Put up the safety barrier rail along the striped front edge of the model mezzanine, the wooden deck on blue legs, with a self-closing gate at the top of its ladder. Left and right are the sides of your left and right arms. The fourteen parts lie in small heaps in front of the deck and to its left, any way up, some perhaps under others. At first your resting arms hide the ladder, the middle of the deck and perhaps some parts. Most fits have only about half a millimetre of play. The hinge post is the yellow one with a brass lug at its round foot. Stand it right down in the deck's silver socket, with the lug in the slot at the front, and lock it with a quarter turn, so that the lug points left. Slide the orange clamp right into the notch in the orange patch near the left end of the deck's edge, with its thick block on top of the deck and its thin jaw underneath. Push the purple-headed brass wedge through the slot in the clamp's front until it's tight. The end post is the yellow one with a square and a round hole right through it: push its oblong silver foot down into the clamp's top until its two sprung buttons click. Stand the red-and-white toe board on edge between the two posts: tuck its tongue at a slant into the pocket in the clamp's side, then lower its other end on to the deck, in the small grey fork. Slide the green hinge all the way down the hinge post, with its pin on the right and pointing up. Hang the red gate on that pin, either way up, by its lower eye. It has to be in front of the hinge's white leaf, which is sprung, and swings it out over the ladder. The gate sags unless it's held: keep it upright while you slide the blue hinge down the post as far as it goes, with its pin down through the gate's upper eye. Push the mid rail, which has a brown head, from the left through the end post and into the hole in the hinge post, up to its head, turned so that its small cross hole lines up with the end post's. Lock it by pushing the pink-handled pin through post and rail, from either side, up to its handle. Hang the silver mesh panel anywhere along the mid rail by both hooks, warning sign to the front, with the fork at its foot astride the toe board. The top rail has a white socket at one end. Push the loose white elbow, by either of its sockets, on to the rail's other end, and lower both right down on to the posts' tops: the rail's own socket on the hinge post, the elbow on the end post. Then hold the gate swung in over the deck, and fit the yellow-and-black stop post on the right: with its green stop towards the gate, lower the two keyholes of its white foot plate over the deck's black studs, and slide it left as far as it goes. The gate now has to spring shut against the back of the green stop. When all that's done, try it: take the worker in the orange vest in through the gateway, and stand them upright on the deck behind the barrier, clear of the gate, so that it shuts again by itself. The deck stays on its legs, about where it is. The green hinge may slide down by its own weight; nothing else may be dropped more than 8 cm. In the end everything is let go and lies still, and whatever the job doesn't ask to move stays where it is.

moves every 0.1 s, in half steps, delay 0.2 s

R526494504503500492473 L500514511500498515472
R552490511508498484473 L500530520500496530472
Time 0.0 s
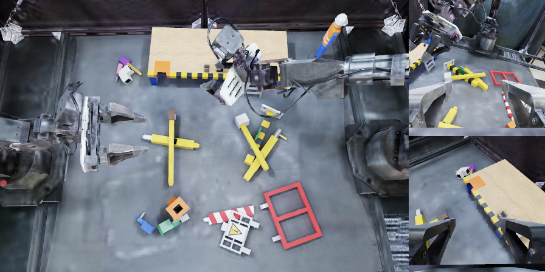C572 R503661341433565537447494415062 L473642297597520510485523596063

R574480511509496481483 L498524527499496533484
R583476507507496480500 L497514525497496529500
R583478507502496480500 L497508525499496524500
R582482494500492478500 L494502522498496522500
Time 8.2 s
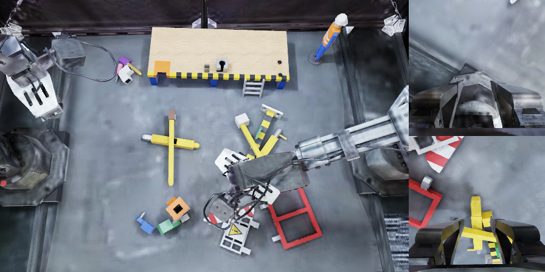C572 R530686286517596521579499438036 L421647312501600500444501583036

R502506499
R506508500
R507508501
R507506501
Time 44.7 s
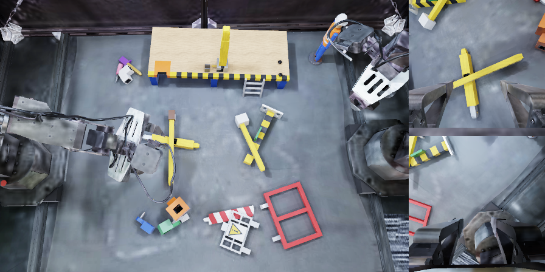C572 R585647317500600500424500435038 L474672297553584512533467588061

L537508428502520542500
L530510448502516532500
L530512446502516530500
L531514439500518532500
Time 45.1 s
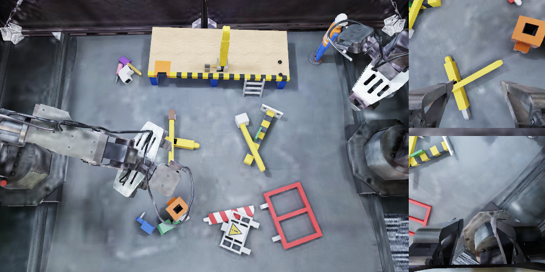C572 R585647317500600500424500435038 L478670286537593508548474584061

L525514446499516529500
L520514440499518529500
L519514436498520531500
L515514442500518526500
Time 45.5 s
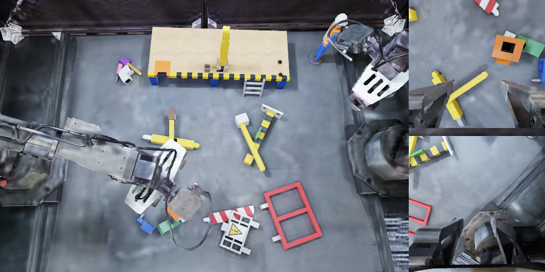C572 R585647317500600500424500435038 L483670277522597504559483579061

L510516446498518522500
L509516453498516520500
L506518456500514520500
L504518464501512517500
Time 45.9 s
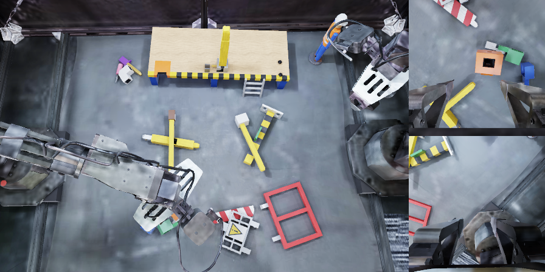C572 R585647317500600500424500435038 L486670268510600501569493572061

L503522475500510511500
L502526488500506506500
L500530496502502506500
L498530496
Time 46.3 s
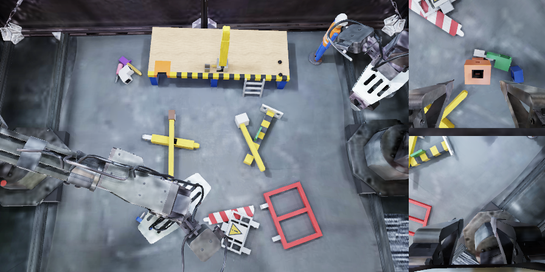C572 R585647317500600500424500435038 L486672262503600499573499568061

L498530496
L497532497
L495530498502504506500
L492526501502502506500
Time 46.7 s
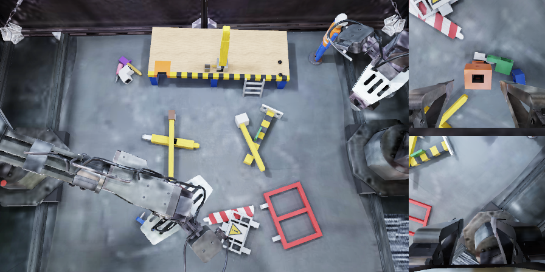C572 R585647317500600500424500435038 L487674262503600499573499568061

L490522502502502506500
L490520502502502506500
L490520502503502507500
L490520502503502507500
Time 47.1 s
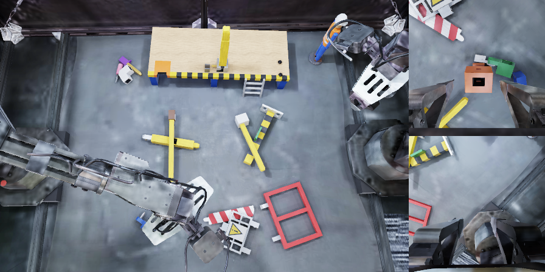C572 R585647317500600500424500435038 L488675261503600499573498568061

L492516501502502506500
L494508500
L496504500
hold
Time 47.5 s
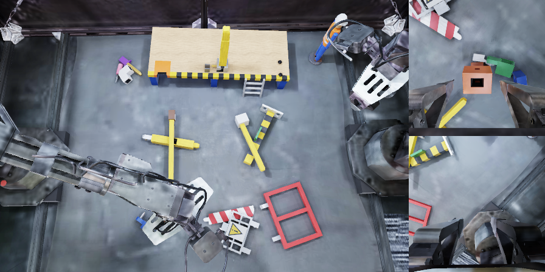C572 R585647317500600500424500435038 L487677261501600499574500568061

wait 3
L500506500
L500512500
L500516500
L500518500
L502512499
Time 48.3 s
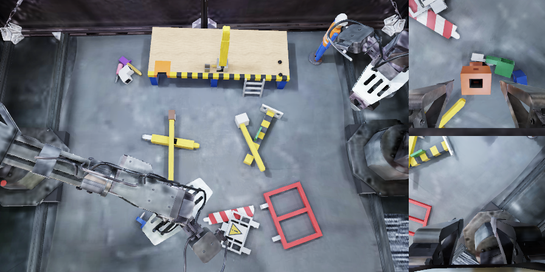C572 R585647317500600500424500435038 L486679261500600500574500567061

L502512499
L502514499
L501516497
L501514497
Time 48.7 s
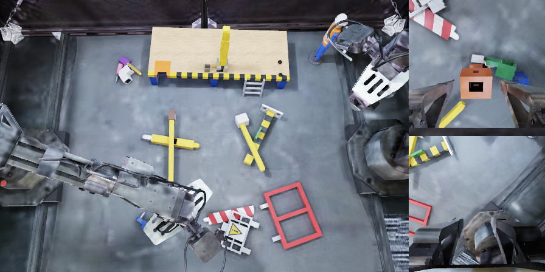C572 R585647317500600500424500435038 L486681261500600500574500567061

L501514497
L500516500
L502516499
L500514500
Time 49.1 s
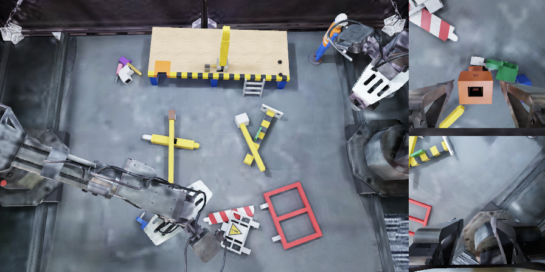C572 R585647317500600500424500435038 L486684261500600500574500567061

L502508499
hold
hold
hold
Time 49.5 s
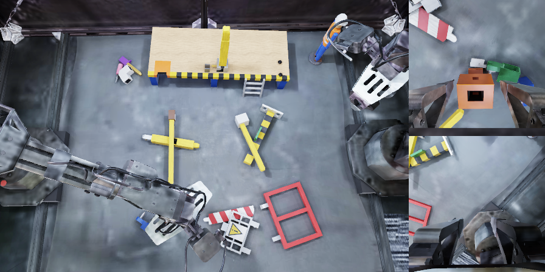C572 R585647317500600500424500435038 L486686261500600500574500567061

hold
L502500499499500498460
L500500500499500498460
L500500500500500500460
L500500500500500500460
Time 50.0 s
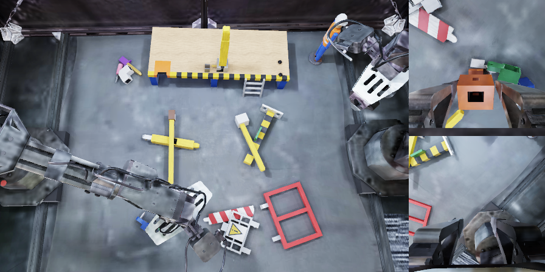C572 R585647317500600500424500435039 L487686261500600500574500567046

L500500500500500500460
L500500500500500500460
hold
hold
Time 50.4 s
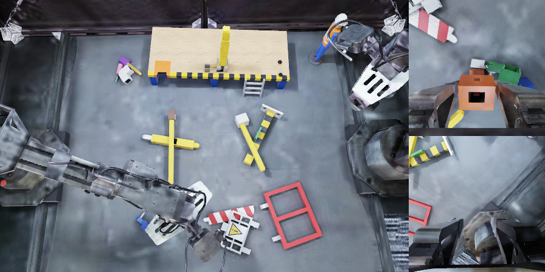C572 R585647317500600500424500435039 L487686261500600500574500567043

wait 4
L504474498499500498490
L510448498498500494490
L510430498498500494490
L518414497498498490490
L518414512497488493490
L515414526498476496490
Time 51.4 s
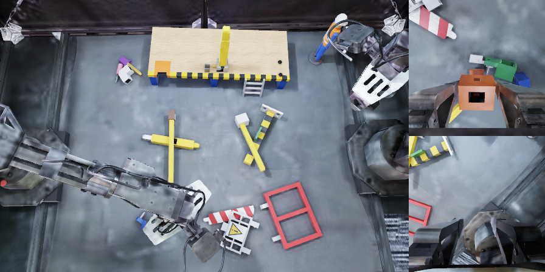C572 R585647317500600500424500435039 L486682261499600500574501567043

L517430545498464496490
L520446559500456496490
L521458565500452494490
L521460565500452494490
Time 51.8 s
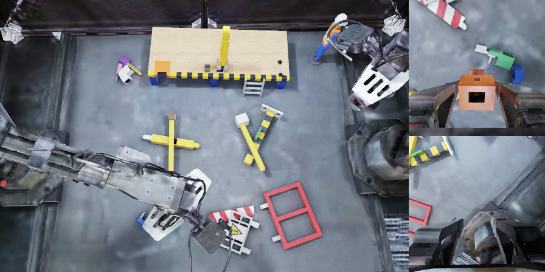C572 R585647317500600500424500435039 L486673266497600500564501577043

L521464565499452492490
L520466563499452492490
L517470562499452492490
L515474563501454491490
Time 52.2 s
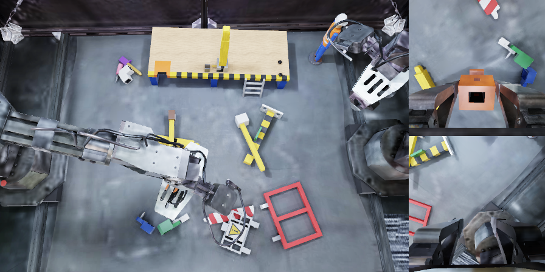C572 R585647317500600500424500435039 L487671276497600500540501592043

L514474564501454491490
L510476565500452494490
L506480567500452494490
L503480566500452494490
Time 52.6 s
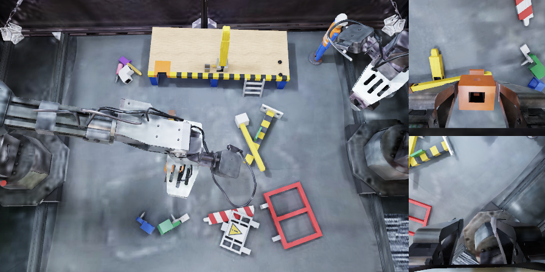C572 R585647317500600500424500435039 L488670286498600500513500599043

L502480566501452493490
L498484564502452495490
L496484564502452495490
L495484565500454496490
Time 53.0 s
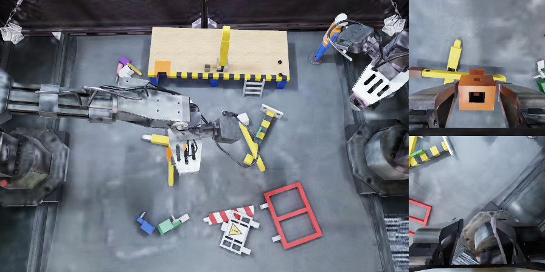C572 R585647317500600500424500435039 L488670296499600500485500599043

L493484566500454496490
L491484567502452495490
L488484566502452495490
L488484566502452495490
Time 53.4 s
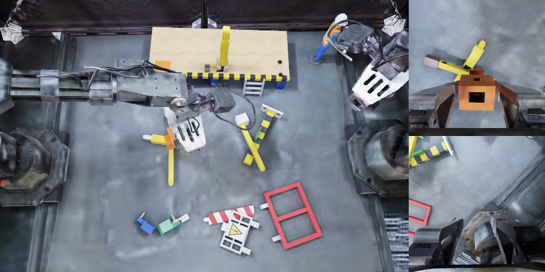C572 R585647317500600500424500435039 L487670306498600499458500591043

L486484564502452495490
L483486563503452497490
L483484563503454497490
L481484564503454497490
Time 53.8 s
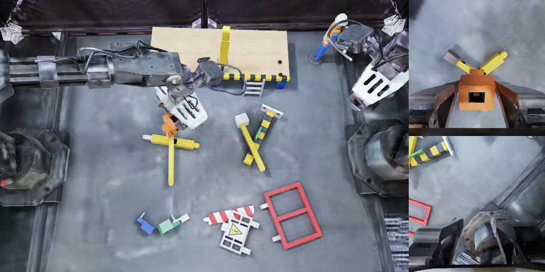C572 R585647317500600500424500435039 L485670316499600499434500575043

L479486563503454497490
L476488562503452497490
L476488562502452495490
L476490562503452497490
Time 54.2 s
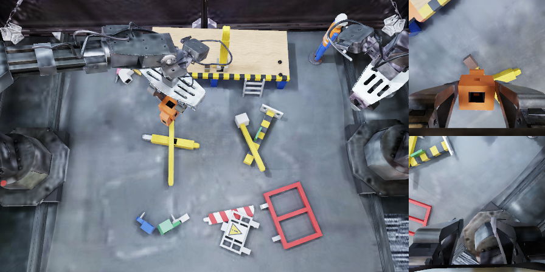C572 R585647317500600500424500435039 L481670326498600499416499554043

L474490563503452497490
L471494560503454497490
L471504555503456497490
L474510552503460497490
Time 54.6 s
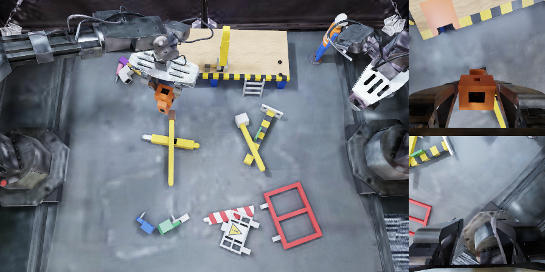C572 R585647317500600500424500435039 L477671335499600499404499529043

L482508540503472497490
L486512530502480499490
L488516524502486499490
L490518522500488500490
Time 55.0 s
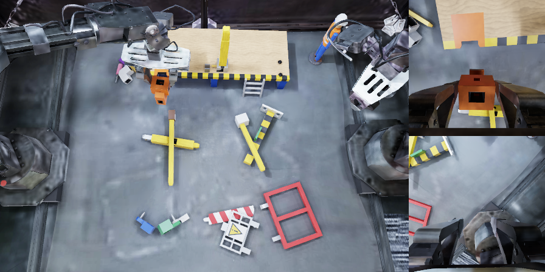C572 R585647317500600500424500435039 L474674342500600500400500509043

L491518519500490500490
L492512518501492502490
L495510519
L497508523
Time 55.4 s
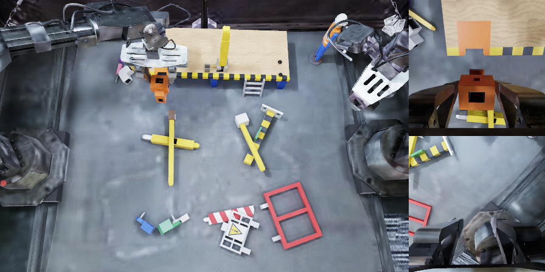C572 R585647317500600500424500435039 L473676344501600500400501504043

L498508527
L500502526
L503496523
L504494520
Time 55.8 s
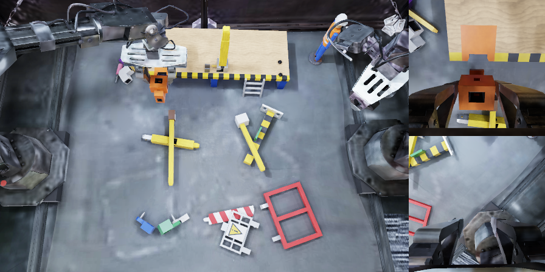C572 R585647317500600500424500435039 L472679346499600499400499502043

L504494516
L504492516
L504492516
L504492516
L503494512
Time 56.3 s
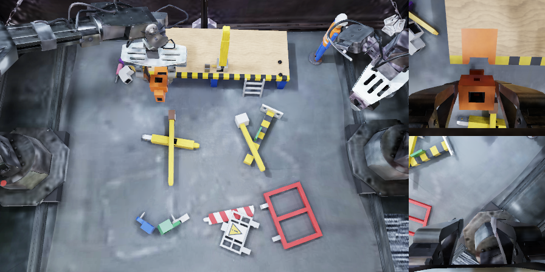C572 R585647317500600500424500435039 L472679346499600499400499502043

L500496506
hold
hold
hold
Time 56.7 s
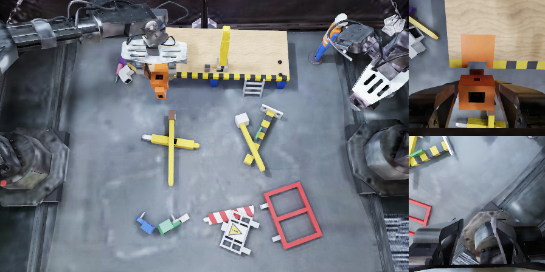C572 R585647317500600500424500435039 L472678348500600501400500501043

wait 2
L502500506499500498490
L504498514
L501500517
L501502517
L500504511
L500504511
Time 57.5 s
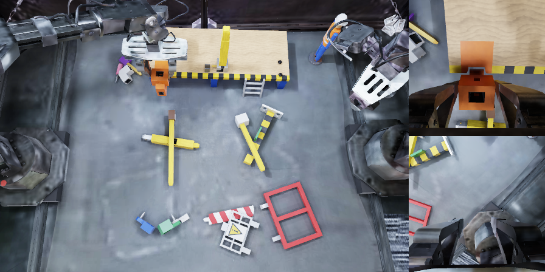C572 R585647317500600500424500435039 L472678351501600501400501501043

L501504513
L500504511
L500502506
hold
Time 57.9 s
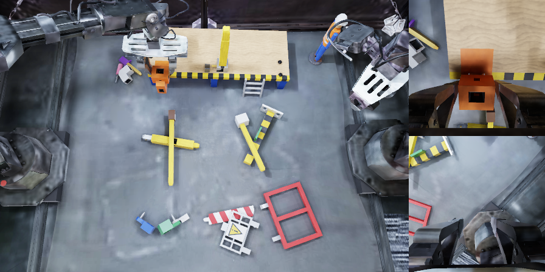C572 R585647317500600500424500435039 L472678353501600501400501501043

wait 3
L500500500502498499490
L501502502
hold
L499502503
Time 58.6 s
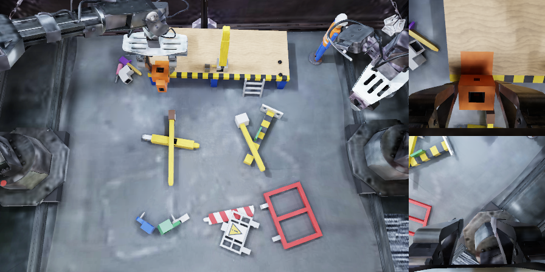C572 R585647317500600500424500435039 L472678354501600501400501501043

L498502505
L498502512
L499500518
L501500517
L500500520
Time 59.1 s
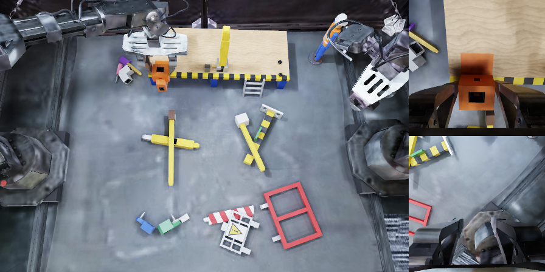C572 R585647317500600500424500435039 L472679354501600501400501501043

L501500519
L501500517
L501498517
L501498519
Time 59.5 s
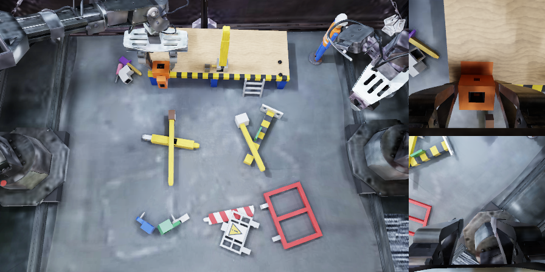C572 R585647317500600500424500435039 L473679357501600501400501500043

L501498517
L501498517
L501500517
L502498516
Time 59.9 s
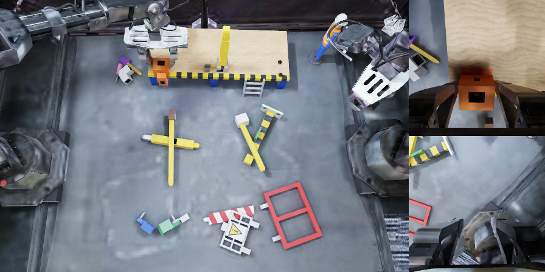C572 R585647317500600500424500435039 L473679359501600501400501500043

L501500513
L498500512
L498500512
L500500511
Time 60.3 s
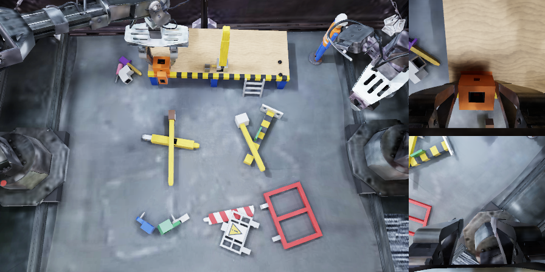C572 R585647317500600500424500435039 L473679360500600500400500501043

L498500512
L500500511
L500500500500500500490
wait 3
L499496503
L496496502
L494494502500496500490
L496492502
L496494506
L497494508
L498494512
L496496510
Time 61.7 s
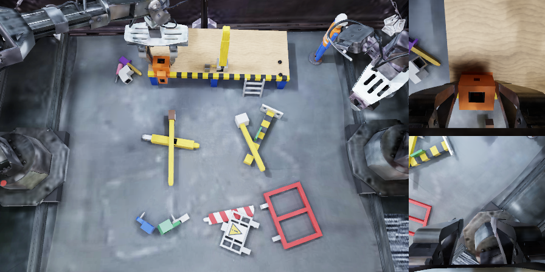C572 R585647317500600500424500435039 L473679361500600500400500500043

L497498508
L498498505
L498496505
L498496505
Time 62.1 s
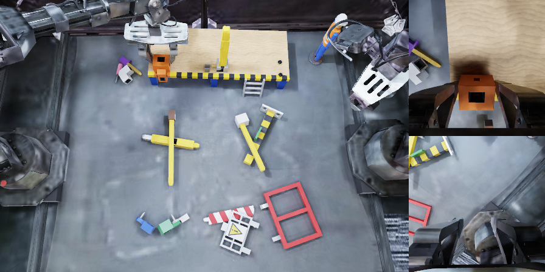C572 R585647317500600500424500435039 L472679362500600500400500500043

L497496503
L498496505
L498496505
L498496505
L497498503
L497498503
L498498505
L497498503
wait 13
L499500503500500500520
L499500503500500500520
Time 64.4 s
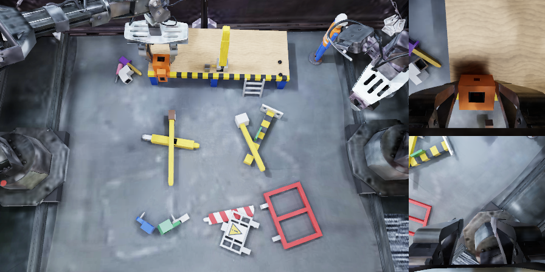C572 R585647317500600500424500435039 L473678362500600500400500500043

L498500501500500500517
L512498486
L520500476497506497500
L519500477
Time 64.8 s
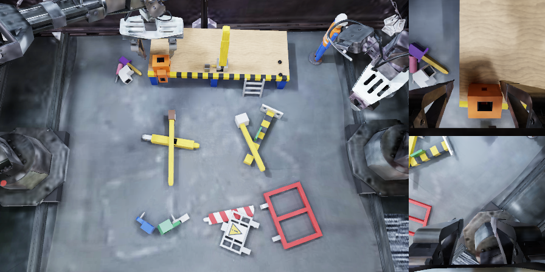C572 R585647317500600500424500435039 L469678365499600501400499497061

L514500486
L504500494
hold
hold
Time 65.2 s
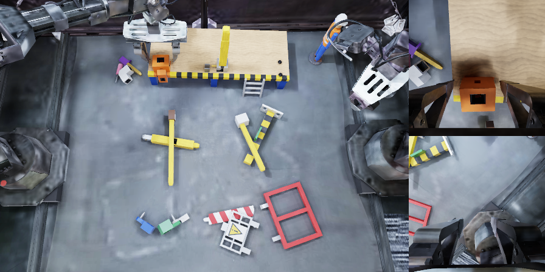C572 R585647317500600500424500435039 L472678363500600500400500500061

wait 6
L500474500502500499500
L500452500
L491442493502504499500
L480446489502508499500
L457458479502518499500
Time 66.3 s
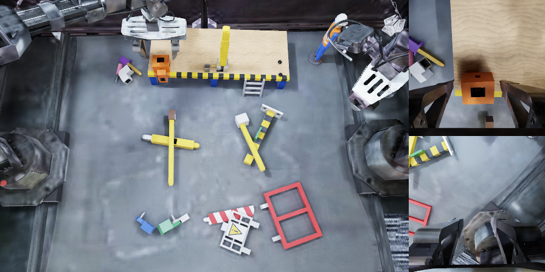C572 R585647317500600500424500435039 L471674362501600500400501500061

L436472470500526500500
L439486473499522503500
L438500480498526501500
L436510481500534500500
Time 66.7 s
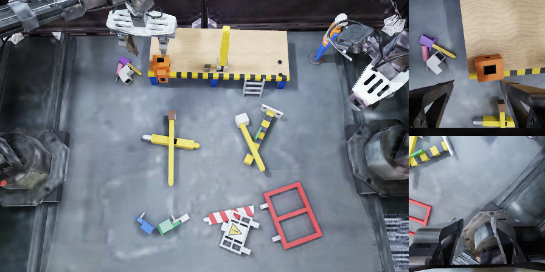C572 R585647317500600500424500435039 L465665358503600502401502513061

L442518490500538500500
L454528500500538500500
L465536510501538502481
L469540515501538502481
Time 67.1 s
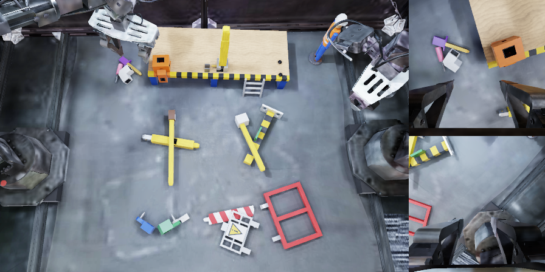C572 R585647317500600500424500435039 L456665356504600503407503536061

L473542518502540499488
L474544520502540499500
L474544520501540502500
L475546517501538502500
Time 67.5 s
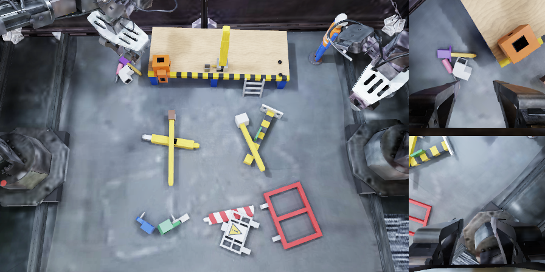C572 R585647317500600500424500435039 L452670358506600505420502560043

L474552515500538504500
L476556514500532504500
L478552509498524505500
L486550502495512504500
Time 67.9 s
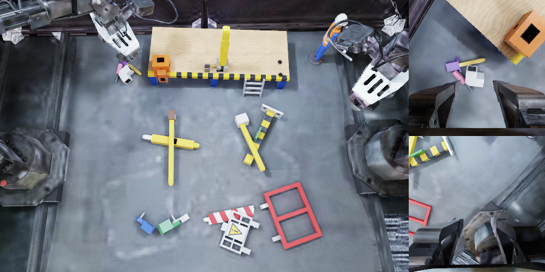C572 R585647317500600500424500435039 L449674362508599507438499579042

L488546498493502505500
L492546497493500505500
L490542496493498505500
L490542496494498502500
